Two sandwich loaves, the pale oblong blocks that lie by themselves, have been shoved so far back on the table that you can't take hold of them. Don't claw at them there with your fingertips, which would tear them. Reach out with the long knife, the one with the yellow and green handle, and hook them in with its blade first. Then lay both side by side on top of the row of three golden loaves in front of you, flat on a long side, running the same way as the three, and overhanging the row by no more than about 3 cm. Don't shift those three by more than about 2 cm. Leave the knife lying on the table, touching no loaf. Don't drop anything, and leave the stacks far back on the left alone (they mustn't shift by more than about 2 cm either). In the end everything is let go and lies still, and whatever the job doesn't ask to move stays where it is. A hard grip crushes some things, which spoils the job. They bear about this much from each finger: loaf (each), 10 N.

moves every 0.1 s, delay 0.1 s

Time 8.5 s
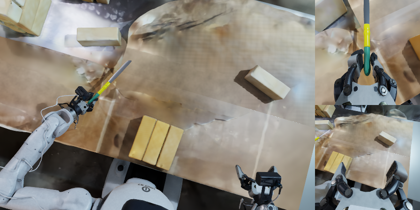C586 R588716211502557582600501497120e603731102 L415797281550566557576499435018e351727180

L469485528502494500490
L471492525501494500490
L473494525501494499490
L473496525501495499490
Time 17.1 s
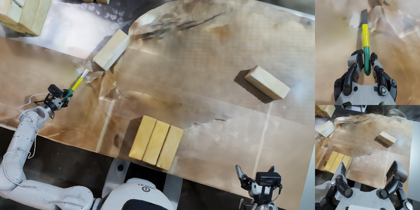C586 R588716211502557582600501497120e603731102 L376824286548563561579500439018e353735188

L480501520500508499490
L493499530501505500490
L510497535
L519496528
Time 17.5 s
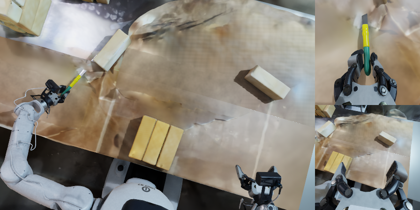C586 R588716211502557582600501497120e603731102 L374825295552564557574499433018e356741194

L520495527
L521496529
L521495526
L520495526
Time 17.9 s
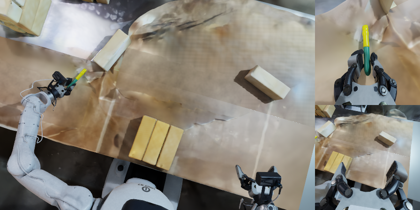C586 R588716211502557582600501497120e603731102 L382825304553564556573499432018e360746201

L520496529
L520496525
L519496509501503499490
L518496496501506499490
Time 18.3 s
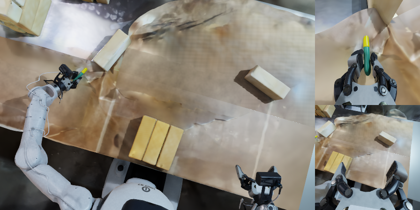C586 R588716211502557582600501497120e603731102 L390825311553563556573500431018e365749206

L515497493501509499490
L513498491500511499490
L511498488500510500490
L513498482500509500490
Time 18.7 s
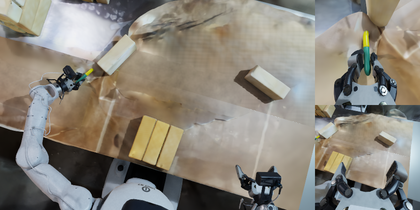C586 R588716211502557582600501497120e603731102 L394824307560563549563500422018e364749206

L516499474500507499490
L517500470500506499490
L517501467499506500490
L517501467499505500490
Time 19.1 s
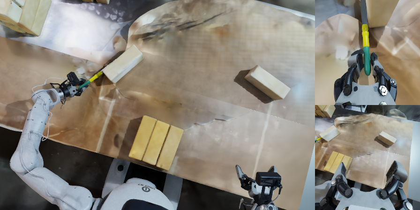C586 R588716211502557582600501497120e603731102 L400824297565562544556500417018e360745200

L517501466500505500490
L516501465500506500490
L515501467499506500490
L513501470499506500490
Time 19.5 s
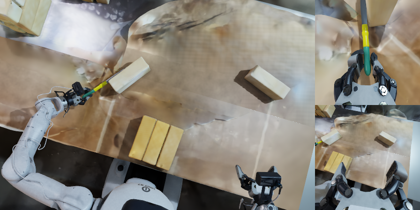C586 R588716211502557582600501497120e603731102 L407824284567563539550500414018e356741195

L501499492499504500490
L490497514
L490476519
L495456513
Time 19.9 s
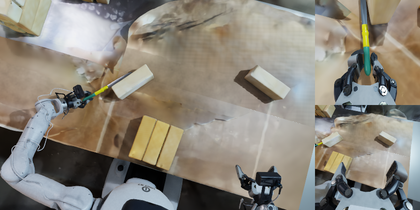C586 R588716211502557582600501497120e603731102 L405822283569564535547498412018e355739193

L498446508
L499446505
L500446504
L500446505
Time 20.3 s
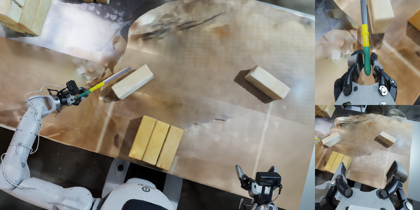C586 R588716211502557582600501497120e603731102 L404801284569564535547498412018e353733190

L500466505
L500486504
L500498501
L500498501
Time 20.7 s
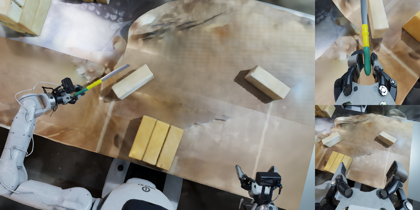C586 R588716211502557582600501497120e603731102 L404793285569563536547499412018e353731188

L500498501
L500498501
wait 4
L515500501500497500490
L530500502500495500490
L524499499
